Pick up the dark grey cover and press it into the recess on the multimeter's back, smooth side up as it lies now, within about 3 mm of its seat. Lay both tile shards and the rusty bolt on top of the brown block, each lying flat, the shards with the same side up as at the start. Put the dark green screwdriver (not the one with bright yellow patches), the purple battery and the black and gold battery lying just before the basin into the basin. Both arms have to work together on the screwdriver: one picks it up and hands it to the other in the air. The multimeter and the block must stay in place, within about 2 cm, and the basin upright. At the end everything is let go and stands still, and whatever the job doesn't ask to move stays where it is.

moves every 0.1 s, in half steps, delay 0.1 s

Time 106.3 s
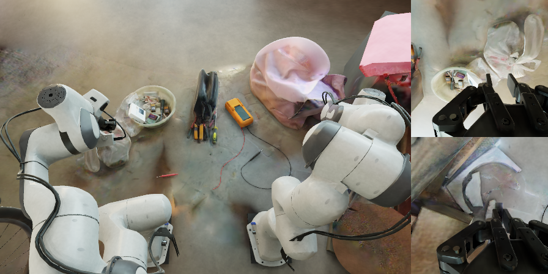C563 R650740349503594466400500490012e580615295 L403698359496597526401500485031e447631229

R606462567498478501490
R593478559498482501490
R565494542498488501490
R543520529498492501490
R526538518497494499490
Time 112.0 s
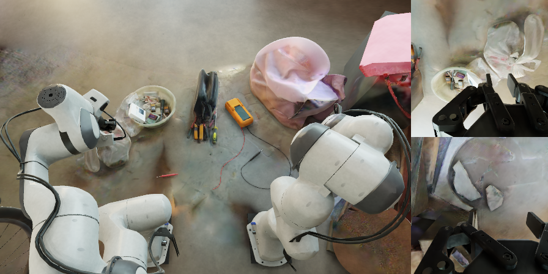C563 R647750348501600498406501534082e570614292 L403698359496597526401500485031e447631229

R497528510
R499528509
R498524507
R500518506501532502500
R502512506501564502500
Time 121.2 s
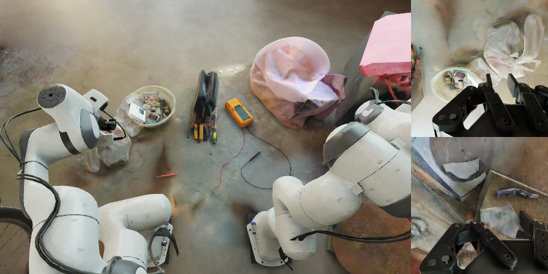C563 R676737357502600499493501600062e590617292 L403698359496597526401500485031e447631229

R516542520
R513536518
R513530518
R513526517
R513524517
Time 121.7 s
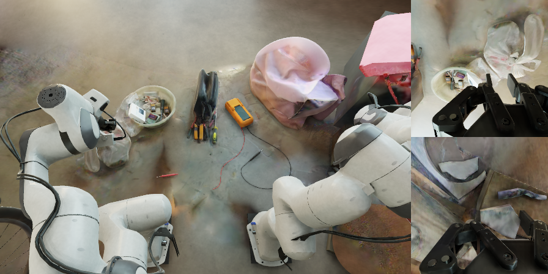C563 R677744357500600499494501600062e596619292 L403698359496597526401500485031e447631229

R510524515
R510526515
R510522515
R508518514
R508514514
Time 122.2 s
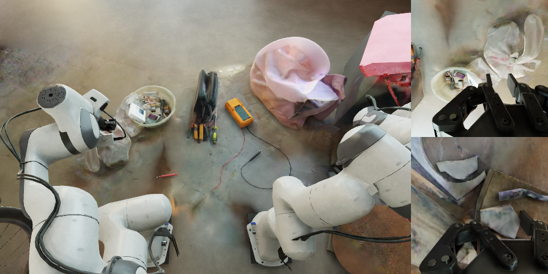C563 R677746357500600499494501600062e598619292 L403698359496597526401500485031e447631229

R508510514
R508510514
R508510514
R508508514
R508506510
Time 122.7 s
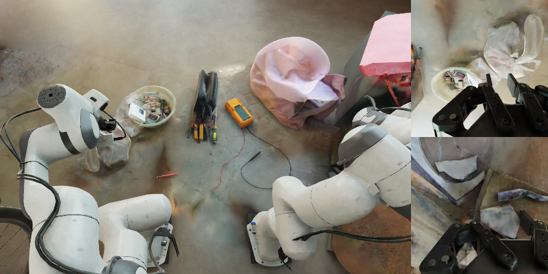C563 R677747358500600499494501600062e599620292 L403698359496597526401500485031e447631229

R507504506
R505500502
hold
hold
R497498497
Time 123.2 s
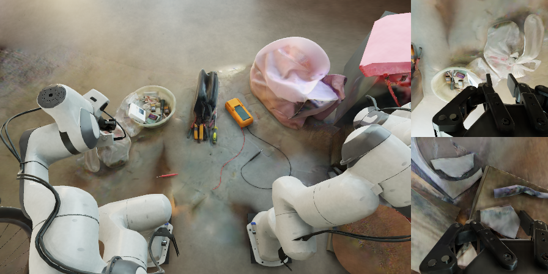C563 R679748359500600500494500600062e602621293 L403698359496597526401500485031e447631229

R497498497
R497498497
R497498497
R497498497
R497498497
R497498497
R497498497
R497498497
R497498497
R497498497
R497498497
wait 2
R499498498500500500514
R497500499500500500514
R497500499500500500514
R497502499500500500508
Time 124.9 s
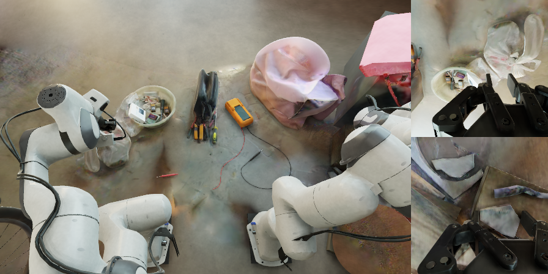C563 R678747359500600499494501600072e601621293 L403698359496597526401500485031e447631229

hold
hold
hold
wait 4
R500468500500496500500
R497438499500492500500
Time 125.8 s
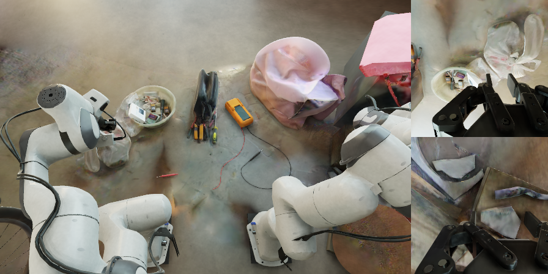C563 R678748359499600499494501600076e600620293 L403698359496597526401500485031e447631229

R485436482498476501500
R472444470498460501500
R460470455496450501500
R451494444496446501500
R445508439494446502500
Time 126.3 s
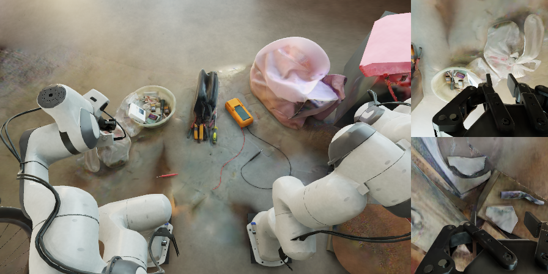C563 R675739355502600496476504597076e591617292 L403698359496597526401500485031e447631229

R448512441496444501500
R451512444499444498495
R454510445500444496495
R455510444500444496500
R455508444500442494500
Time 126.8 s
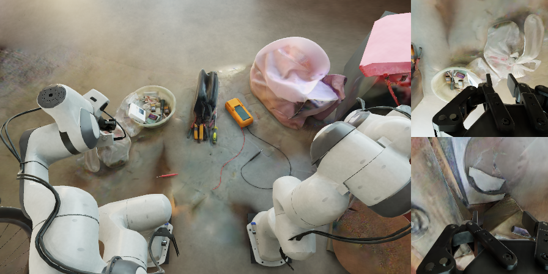C563 R666742346502600492448508585071e581615292 L403698359496597526401500485031e447631229

R459514447500442494500
R461520453502442493500
R474532469502458495500
R485538484505472496500
R497540497505484496500
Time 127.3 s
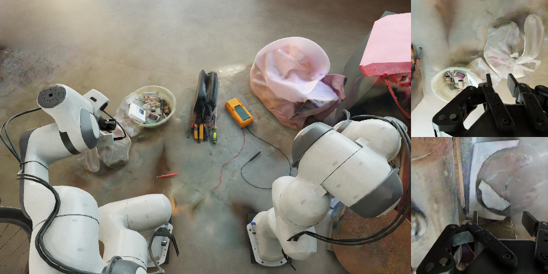C563 R657747335507599490423512563071e570614291 L403698359496597526401500485031e447631229

R503538503506488498500
R509534507504490499500
R511532511504492500500
R512530510504494500500
R514530510504496500500
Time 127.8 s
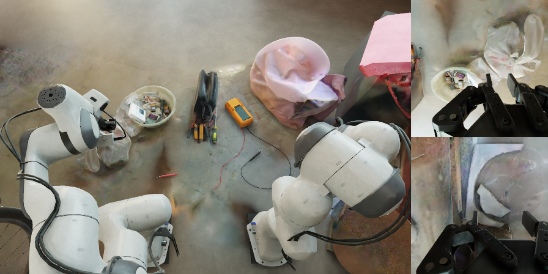C563 R656752334509599491420513559071e571614291 L403698359496597526401500485031e447631229

R514528510
R512528510
R511520513
R511516513
R511510513
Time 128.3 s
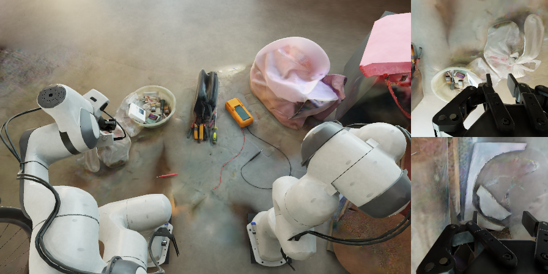C563 R656755333508599491419512558071e575614292 L403698359496597526401500485031e447631229

R513508512
R513506512
R513506512
R511506511
R507506508
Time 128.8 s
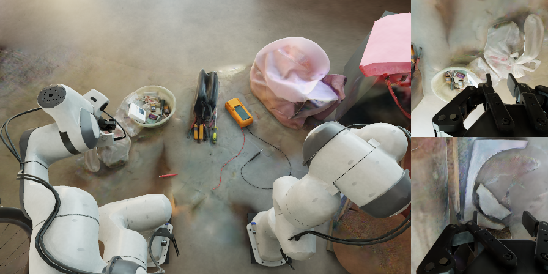C563 R656756334509599492419512558071e576614292 L403698359496597526401500485031e447631229

R507502506
R507500506
R504498505
R503498503
R500498500
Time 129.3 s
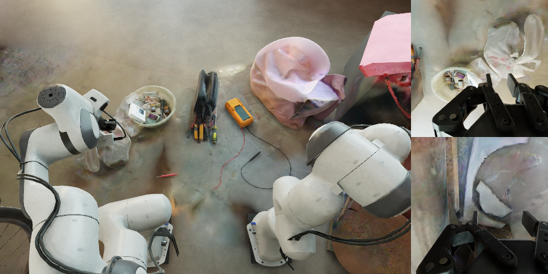C563 R657757335509599493419511558071e578615292 L403698359496597526401500485031e447631229

hold
R497498497
R497498497
R497498497
R497498497
R497498497
R497498497
R497498497
R497498497
R497498497
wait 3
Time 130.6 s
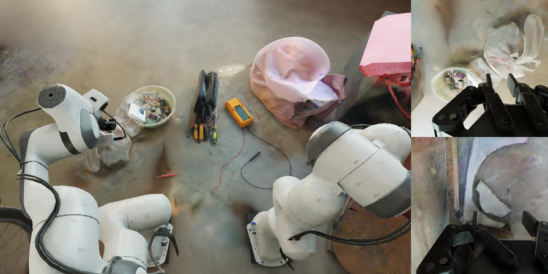C563 R657757335509599493419511558071e579615292 L403698359496597526401500485031e447631229

R502528495503498501500
R504556494504498505500
R505576492507498508500
R507570497509500507500
R508570504509500507500
R510562505509500507500
R512556508510500505500
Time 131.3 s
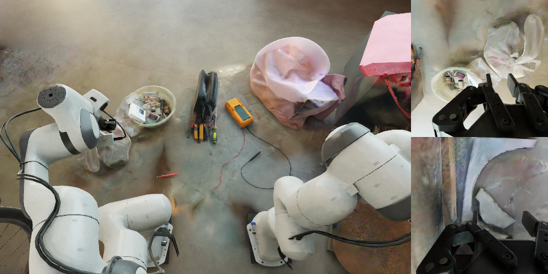C563 R657765332505600493418508557071e588616291 L403698359496597526401500485031e447631229

R515548511510502505500
R515544511510502503500
R515538511508502504500
R515536511507500502500
R513534512507500502500
